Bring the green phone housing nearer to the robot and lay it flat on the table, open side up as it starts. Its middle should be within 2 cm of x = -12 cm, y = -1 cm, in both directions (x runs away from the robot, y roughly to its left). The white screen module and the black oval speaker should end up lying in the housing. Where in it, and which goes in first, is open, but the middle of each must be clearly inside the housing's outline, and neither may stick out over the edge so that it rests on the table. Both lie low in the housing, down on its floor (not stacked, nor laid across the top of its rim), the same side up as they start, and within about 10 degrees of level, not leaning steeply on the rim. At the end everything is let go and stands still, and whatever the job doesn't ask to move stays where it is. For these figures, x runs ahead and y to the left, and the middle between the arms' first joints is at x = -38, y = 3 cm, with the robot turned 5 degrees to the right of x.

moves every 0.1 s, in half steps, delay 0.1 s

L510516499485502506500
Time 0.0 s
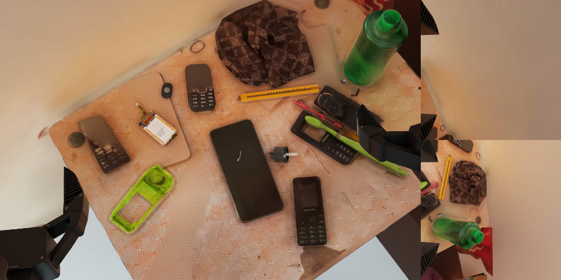C571 R558657322473557577594497535094e605647211 L444655298490525596599499510095e462636154

L519534496470504512500
L534542498457512519493e418524546
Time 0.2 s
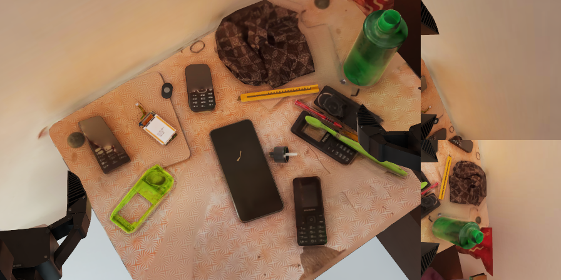C571 R558657322473557577594497535094e605647211 L444659297490533594599503510095e460637155

L545556498445518523493e403548595
L548554500442524525489
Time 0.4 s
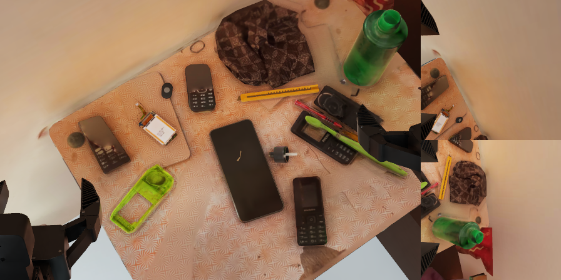C571 R558657322473557577594497535094e605647211 L448666296491550586599511504093e452640161

L550556502441526523491
L544554500447534519490e352500693
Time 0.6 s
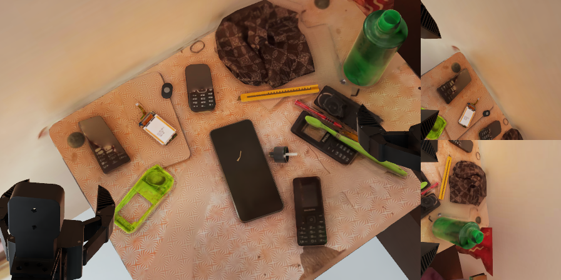C571 R558657322473557577594497535094e605647211 L453674294493567574598518493086e445646174

L523526511464520516493e366474664
L519552494443522517500e358442694
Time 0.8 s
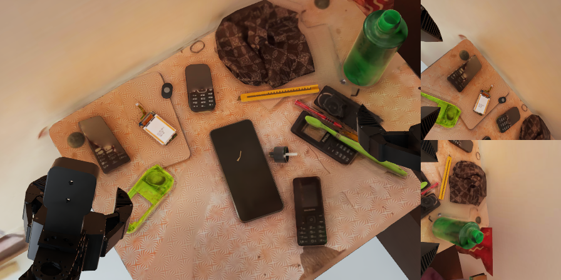C571 R558657322473557577594497535094e605647211 L458677295496574567596521483081e438648187

L528568487425532519493e363418739
L526582483406542522494e378392775
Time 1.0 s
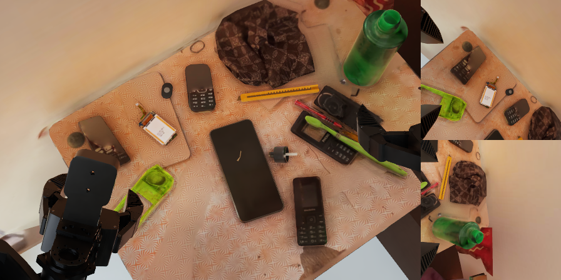C571 R558657322473557577594497535094e605647211 L463682295498579561595520476078e431647196

L514586482398546523492e409378785
L492588481394548527494e437354788
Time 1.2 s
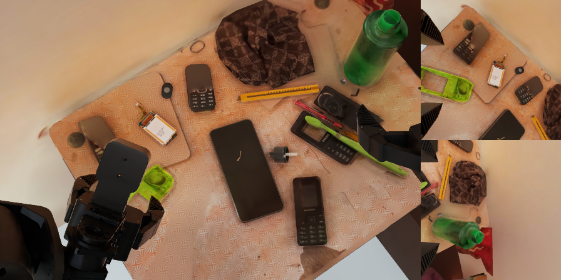C571 R558657322473557577594497535094e605647211 L471688294505587549591516462073e426644210

L465574488408538527494e460352749
L441552503430526527500e482362691
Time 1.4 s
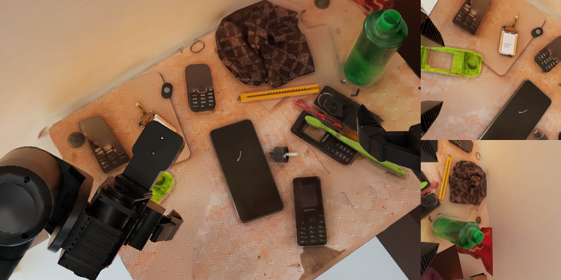C571 R558657322473557577594497535094e605647211 L477695291509597523584505445070e422636229

L444522513465510520500e495410606
L470500516495502511500
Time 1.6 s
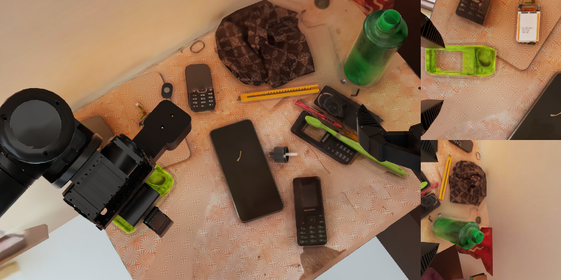C571 R558657322473557577594497535094e605647211 L472700291503600501579499439067e420624245

L496504498
hold
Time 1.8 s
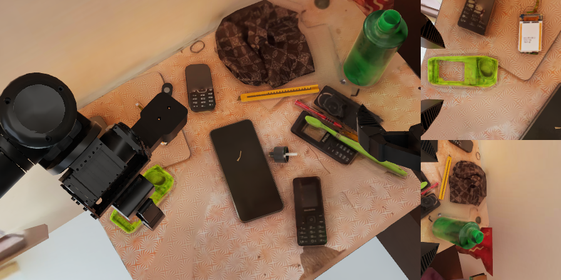C571 R558657322473557577594497535094e605647211 L470700292500600500579500438067e420621248

hold
hold
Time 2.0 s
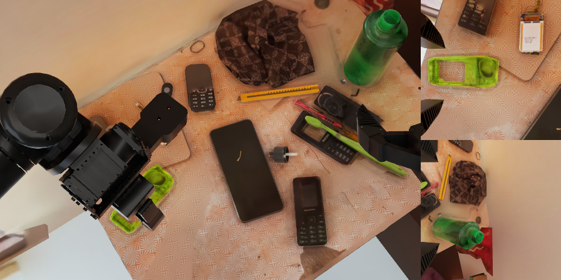C571 R558657322473557577594497535094e605647211 L470700292500600500579500438067e420622248

L501522508
L500542514
L501544504
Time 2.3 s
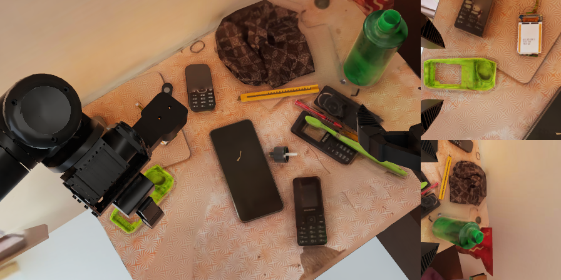C571 R558657322473557577594497535094e605647211 L470703293499600500578501438067e421623248

L502538498
L502526496e494488503
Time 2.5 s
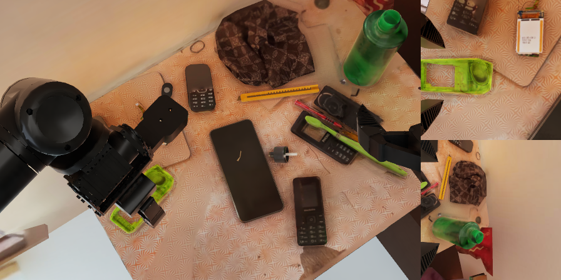C571 R558657322473557577594497535094e605647211 L470707294499600500579501438067e422624248

L502516498e487476510
L494508503
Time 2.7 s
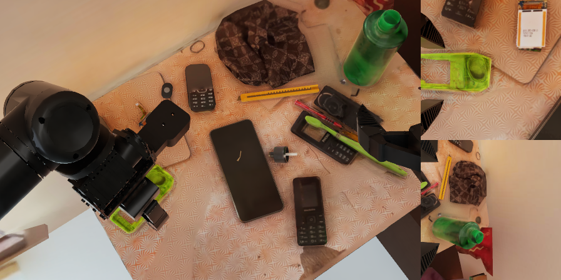C571 R558657322473557577594497535094e605647211 L471710293501600499579499439067e422623249

L496504499
L500502498500500500473
